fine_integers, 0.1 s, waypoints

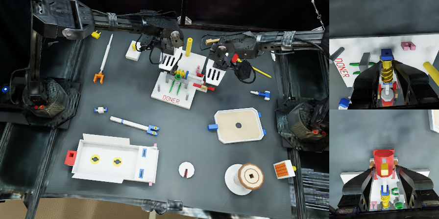R 138 -116 47, 1 -1 -100, -97 23 -1, 41. L 175 23 41, -1 -2 -100, 97 -24 -1, 17. Camera -305 21 802, 38 2 -93, 9 -100 1
13819,-11645,4745,-19442,24655,-135,4136,17475,2330,4123,24663,19375,-292,1745

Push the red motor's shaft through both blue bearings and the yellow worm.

14012,-11677,4749,-19376,24650,-149,3688,17543,2353,4124,24651,19483,-129,0
